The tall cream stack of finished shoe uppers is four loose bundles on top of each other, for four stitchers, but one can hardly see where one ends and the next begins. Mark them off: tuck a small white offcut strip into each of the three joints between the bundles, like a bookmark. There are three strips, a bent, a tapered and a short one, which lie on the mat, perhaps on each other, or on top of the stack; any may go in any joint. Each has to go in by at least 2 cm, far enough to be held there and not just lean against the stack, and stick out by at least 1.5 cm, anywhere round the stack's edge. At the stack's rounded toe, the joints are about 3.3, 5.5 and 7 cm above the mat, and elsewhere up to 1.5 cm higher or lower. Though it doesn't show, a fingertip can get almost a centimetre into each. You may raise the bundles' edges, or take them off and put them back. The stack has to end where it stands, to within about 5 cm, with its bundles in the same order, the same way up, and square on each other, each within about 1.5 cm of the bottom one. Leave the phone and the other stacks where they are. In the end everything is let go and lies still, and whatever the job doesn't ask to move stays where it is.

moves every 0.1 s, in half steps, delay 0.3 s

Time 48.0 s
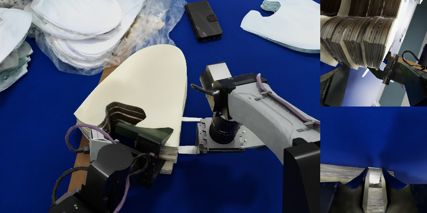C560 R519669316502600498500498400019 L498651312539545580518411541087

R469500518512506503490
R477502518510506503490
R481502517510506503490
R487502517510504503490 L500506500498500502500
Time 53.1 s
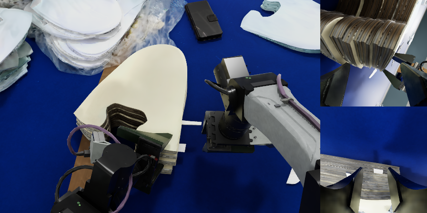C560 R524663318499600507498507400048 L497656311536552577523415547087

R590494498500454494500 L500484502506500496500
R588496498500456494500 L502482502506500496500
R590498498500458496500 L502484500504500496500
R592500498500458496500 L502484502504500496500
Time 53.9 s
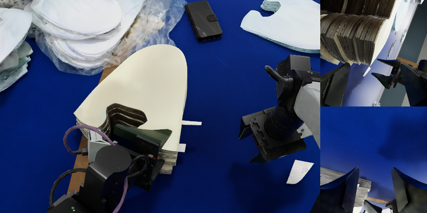C560 R549663313500600505531504405056 L497651311539546580519411542087

R596512497498460496500
R595514495498460496500 L502500502
R590514496498462496500
R570510503500468496500
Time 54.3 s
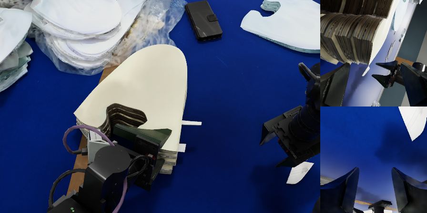C560 R562664310500600503546503411056 L497650311539545580518411541087

R562516506500468494500 L504500502
R556520506498470494500 L504500504500500500500
R556524508498472494500 L504500504
R557522512500476494500 L502498504
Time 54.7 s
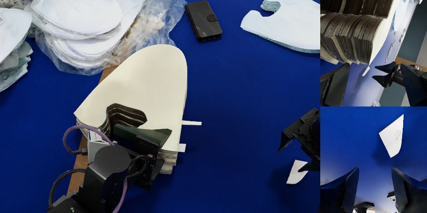C560 R572666308499600502557502418056 L497651311539545580518411541087

R551518516503482492500 L502494504
R543518521505482490500 L502494504500500500500
R537522523505482490500 L502496504
R533526522505480490500 L502496504
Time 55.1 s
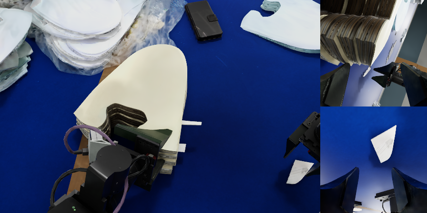C560 R576668305497600499568501427056 L498651312539546580519411542087

R531530522503480490500 L504494504
R529530520501480490500 L506492504
R525528516501486492500 L506492504
R523522514501490492500 L506490506500500500500
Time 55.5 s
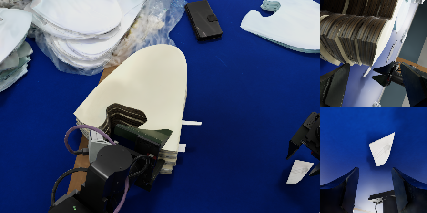C560 R578670306498600500574502432056 L498652312538547580519412542087

R523518514501494492500 L506488506
R521518512501496492500 L504488506
R521518512501498492500 L502494504
R521518512499498492500
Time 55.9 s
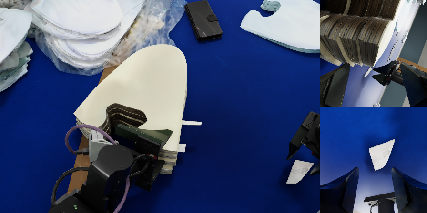C560 R579671306498600501577502436056 L498653312538547579520412543087

R517516509498498494500
R514510507
R509500509
R508496507
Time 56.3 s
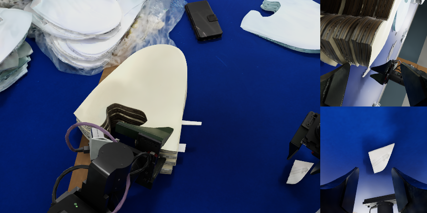C560 R580673307499600501578502437056 L498651313538546580519411542087

R504496506 L498504500
R504496506 L498504500
R502496506 L498504500
R500496504
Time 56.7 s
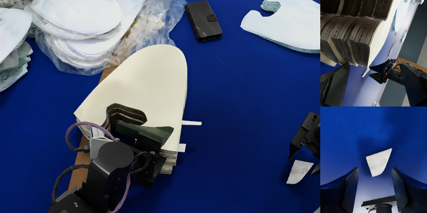C560 R581674307500600500578500438056 L498651313538546580519411542087

hold
hold
hold
R500508496 L500504502
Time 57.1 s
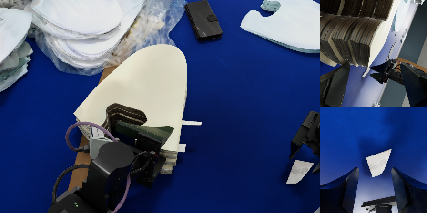C560 R582673308501600501578500438056 L498651313538547580519412542087

R504514494 L502506504496500502500
R504514494 L502504504
R502518494 L504500504
R500522494 L504502502498502502500
R500524494 L504504502
R499526490 L506502502
R495526486 L506504502498502502500
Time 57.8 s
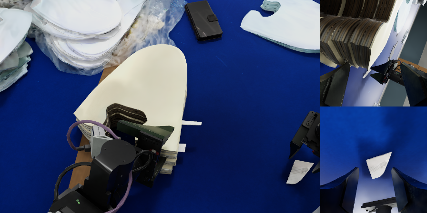C560 R582674308501600501579500438056 L499651313538548579520412544087

R493526483 L506504502
R493526483 L504502502
R493522483
R493518483
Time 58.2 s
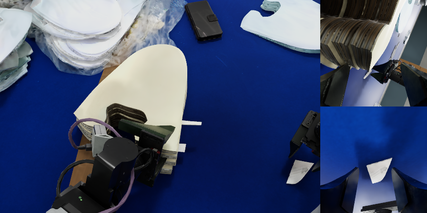C560 R583676309502600502579500438056 L499653314537550578521413545087

R491516483 L502496500
R491514481 L502496500
R491514481 L504496500
R493510483 L504498500
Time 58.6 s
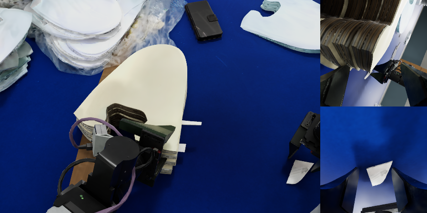C560 R583678310502600502579500438056 L499653314537550578522414546087

R493510485
R493510485
R493510485 L502496500
R493510485 L502496500
R493510485 L502496500
R493510485 L502496500
R493510485 L504496500
R493510485 L502496500
R493510485 L502496500
R493510485 L502496500
R493510485 L502496500
R493510485
R495510486
R493510485498500502460 L502498502498500500500
R493510485498500502460 L504498504
R493510487498500504460 L506500506
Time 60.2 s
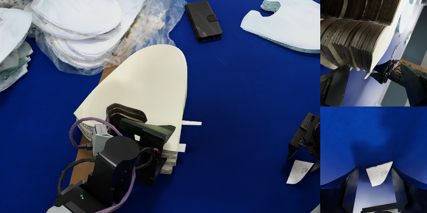C560 R583678309502600502579500438056 L499653314537550578522414545087

R493510487498500504464 L506506504
R493510487498500504465 L504510504494500504500
R495510488498500504465 L506506506
R493510487 L504506506
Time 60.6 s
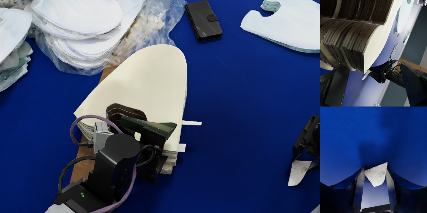C560 R583678309503600502579499438036 L500652315537550578521413545087

R493510487 L502508504
R495510488 L502506502
R493510487 L502506502
R493510487 L502506502
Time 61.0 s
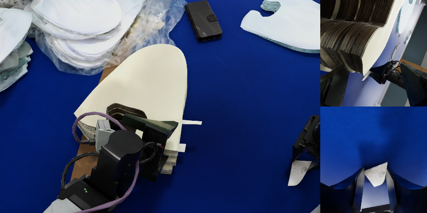C560 R583678309503600502579499439036 L501652316537551578522414546087

R493510487 L500506502
R493510487 L500506502
R495510488 L500506500
R493510487 L500504500
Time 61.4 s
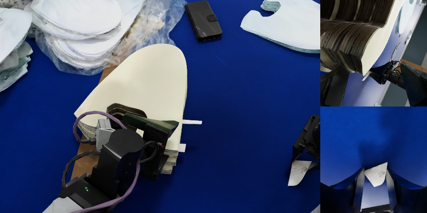C560 R583678309503600502579499439036 L501652317537551578522414546087

R493510487 L498504500
R493510487 L498504500
R495510488
R493510487
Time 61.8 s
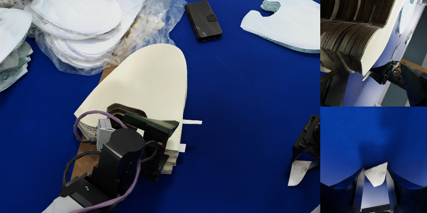C560 R583678309503600502579499439036 L501652317537552577522414546087

R493496487
R493482487
R486458493496516506490
R478434498495532508490
R457426515495546510490
R439426538497556508490
R446440532499544508490
R431450537499546510490 L498498500
R427454541499552510490 L498494500500498500500
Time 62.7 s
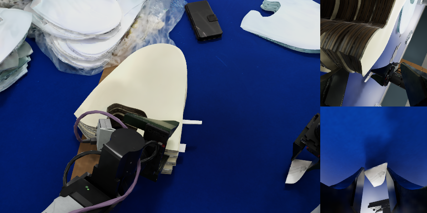C560 R582675308501600499573499431036 L501652317537552577523414547087

R441458536499542508490 L500494500
R433460543499546508490 L500490500502500498500
R429464547497552510490 L498486502
R441470538497544510490 L498486502
